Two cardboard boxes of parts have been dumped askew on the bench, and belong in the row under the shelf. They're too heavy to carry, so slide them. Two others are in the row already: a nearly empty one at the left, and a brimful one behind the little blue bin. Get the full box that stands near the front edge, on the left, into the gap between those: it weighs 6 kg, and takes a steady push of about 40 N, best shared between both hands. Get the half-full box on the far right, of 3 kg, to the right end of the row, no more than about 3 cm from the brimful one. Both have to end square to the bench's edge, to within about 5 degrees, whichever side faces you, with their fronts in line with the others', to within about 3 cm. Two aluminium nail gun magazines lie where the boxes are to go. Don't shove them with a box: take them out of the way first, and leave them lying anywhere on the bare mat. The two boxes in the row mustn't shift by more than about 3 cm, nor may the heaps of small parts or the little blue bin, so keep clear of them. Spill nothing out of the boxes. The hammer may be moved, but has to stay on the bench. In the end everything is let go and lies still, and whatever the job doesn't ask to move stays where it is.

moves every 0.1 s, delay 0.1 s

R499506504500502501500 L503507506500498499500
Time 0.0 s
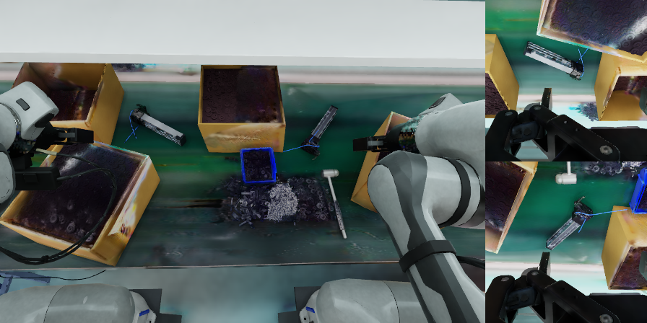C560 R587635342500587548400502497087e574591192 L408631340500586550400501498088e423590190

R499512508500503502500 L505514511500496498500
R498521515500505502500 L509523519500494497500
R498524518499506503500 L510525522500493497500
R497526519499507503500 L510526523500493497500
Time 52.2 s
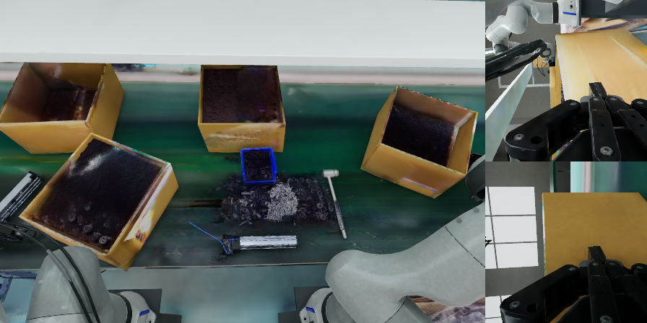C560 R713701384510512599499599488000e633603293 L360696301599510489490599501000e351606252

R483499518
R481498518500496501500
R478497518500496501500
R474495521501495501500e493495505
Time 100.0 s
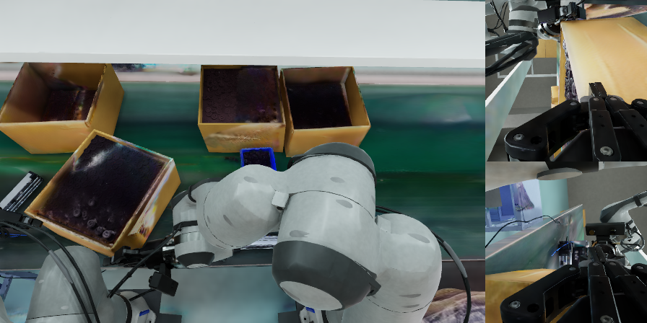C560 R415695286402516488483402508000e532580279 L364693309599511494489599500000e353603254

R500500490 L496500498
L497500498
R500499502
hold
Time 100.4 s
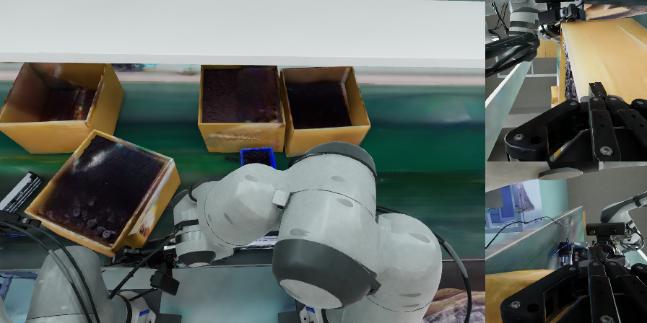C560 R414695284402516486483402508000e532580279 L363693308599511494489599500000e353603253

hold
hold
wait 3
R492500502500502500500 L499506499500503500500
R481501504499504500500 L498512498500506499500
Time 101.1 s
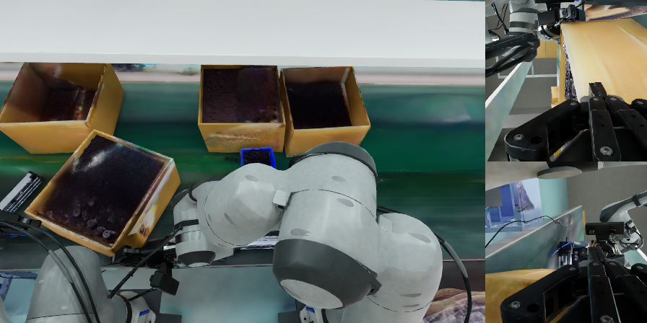C560 R414695284402516488483402508000e532581279 L363694308599511493489599500000e352604254

R484501508 L502509504500504499500
R494502511 L505502509
R504498514 L508495507
R504496512 L511493508
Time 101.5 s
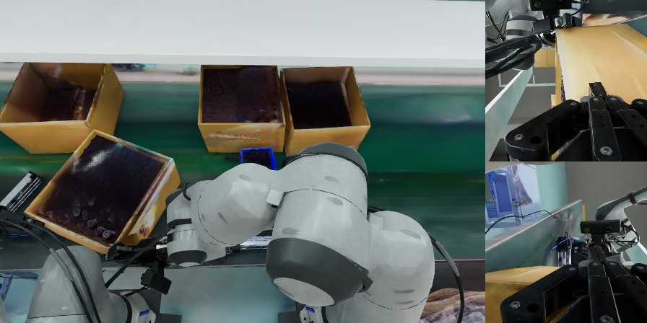C560 R410695286402516489483402509000e531582279 L364696308599510488490599501000e351606255

R506495515501502500500 L511493510501498500500
R506495516 L509493512501497499500e504493502
R506496517501503501500 L511493512500497499500
R506498516 L511495513500497499500
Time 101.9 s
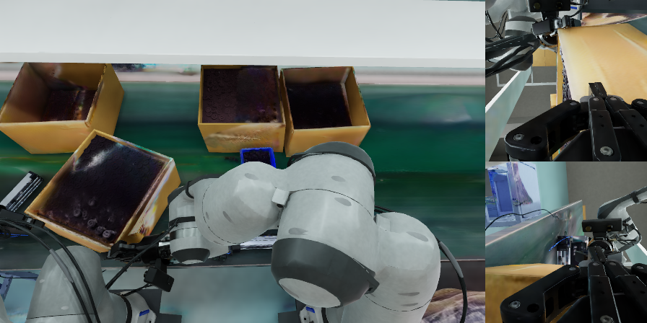C560 R411694287402516489483402509000e532581279 L365695308599511489489599501001e352604255

R508499517501503501500 L514497515500497499500e504495503
R509499519501503500500 L516497515500497499500
R509500520501504500500 L520497518501496499500e506492505
R509500521501504500500 L521499515500497500500
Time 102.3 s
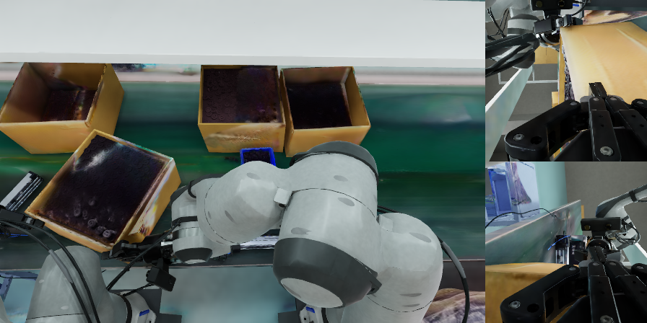C560 R413693287402516489483402508000e533580279 L365694308599510489490599500000e352604254

R510500525501505500500e506499506 L521499520501495500500e506491506
R500500500500500500500 L500500500500500500500
R500500500500500500500 L500500500500500500500
L502500498
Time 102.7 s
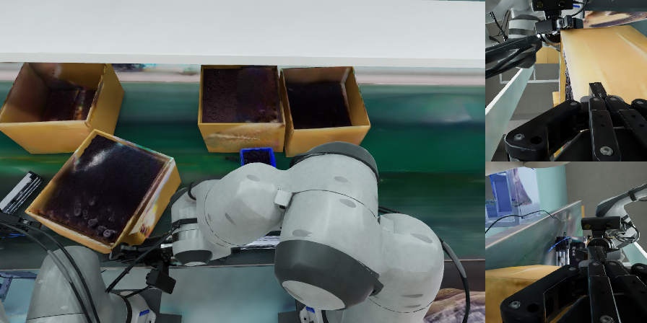C560 R413693287402516490483402508000e533580279 L365694307599509490491600501000e351605253

R499500494 L495499496
L499499499
L501500500
L501500501
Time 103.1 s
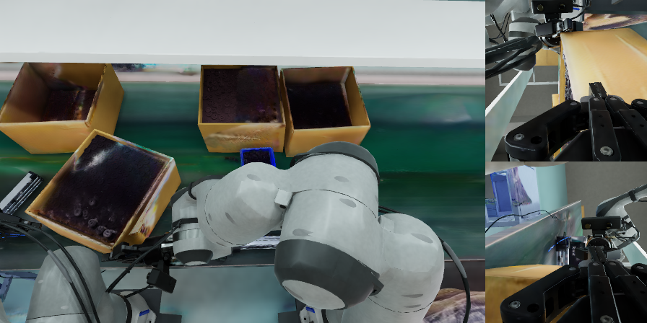C560 R413693286402516489483402508000e533580279 L364694306599510489490600500000e352605253

hold
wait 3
R496504499 L500504504
R490508498499501500500 L500508509501499500500
R491507504 L502507512
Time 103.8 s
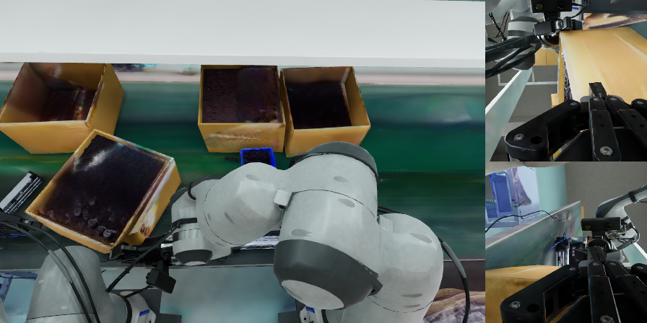C560 R411694285402516489483402509000e532581279 L364695308599511490490599501000e352605254

R497502511 L505502511
R503496514 L507497509
R504495515 L509495512
R505494517 L511493513
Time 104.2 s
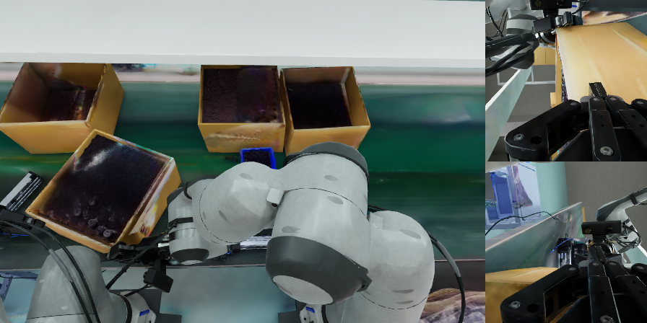C560 R411695286402516488483402509000e531582280 L364696309599511489489599501000e351606255

R506494519501503501500 L512491514500498499500
R508495520501504501500 L515492516500497498500e504493502
R508495523501505501500e507497504 L515491518500497499500e504493502
R509496522501504501500 L517494516
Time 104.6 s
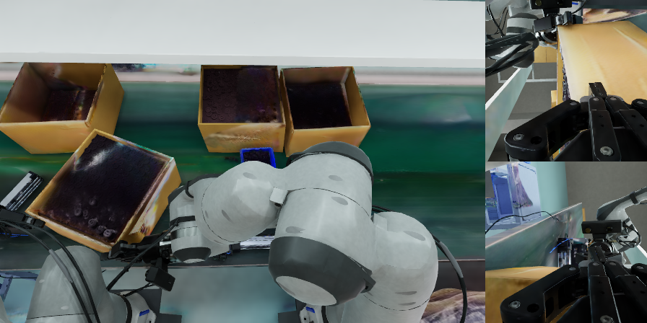C560 R412694287402516488483402509000e532581280 L364695308599511490489599500001e352604255

R509496523501504500500e508497504 L518494521501497499500e504494502
R510496522501504500500 L520495517e505492502
R510498523501505500500 L522496517500498500500
R508499523501505500500 L521498519500497499500e503495502
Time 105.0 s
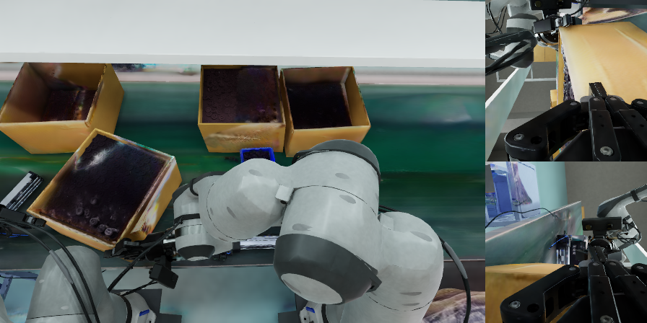C560 R414694288402516489483402509000e533580280 L365694309599511493489599501000e353603254

R510499524501505500500 L525499519e504494502
R511499526501505500500 L526500518500498500500
R509499526502505500500e506499505 L518501521501496499500e502498503
R511499527502505500500 L522501523501496499500e502497503
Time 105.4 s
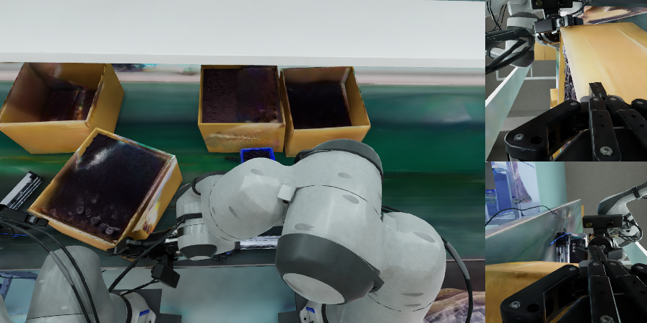C560 R415694288402516488483402509000e534580280 L367693310599511495489599500000e354601254

R500500500500500500500 L500500500500500500500
R500500500500500500500 L500500500500500500500
R497500507 L502502498
R498500508 L494499494
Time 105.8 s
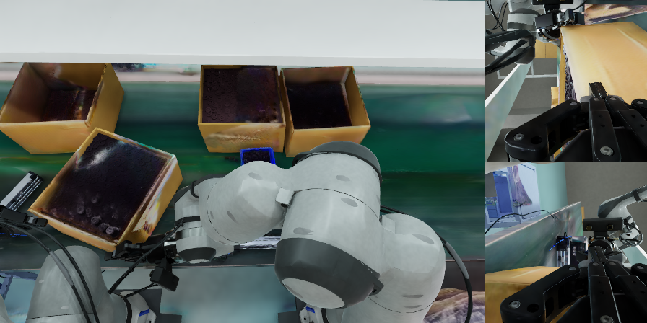C560 R415694290402516490484402508000e533580279 L366694308599511493489599500000e354601254

R497501497 L498498497
hold
hold
hold
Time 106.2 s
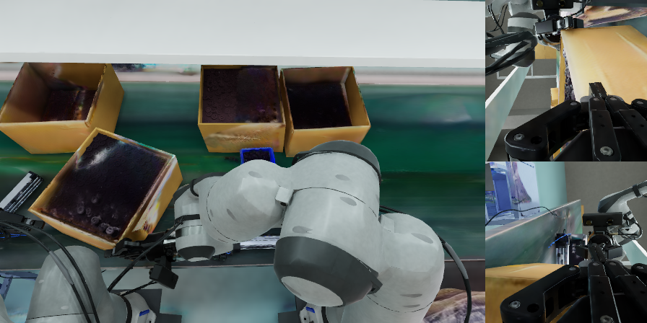C560 R414694289402516489483402508000e533580279 L366693307599511493489599500000e354601254

hold
hold
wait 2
R497503497 L499505505500501499500
R492507494500502500500 L499510509501503498500
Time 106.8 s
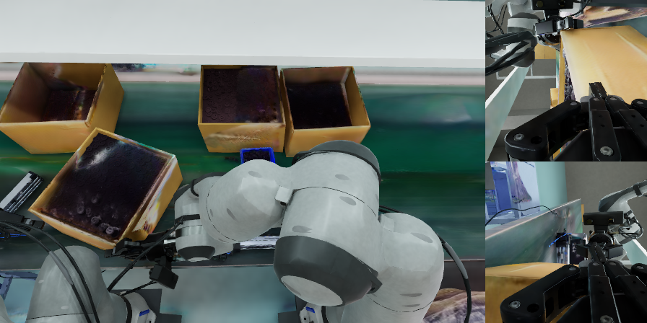C560 R414694289402516490483402508000e533580280 L366694308599511493489599500000e353602254

R493505500 L503509512501503498500
R497501508 L506503511
R502496514 L507495508
R504495512 L510493511500498501500
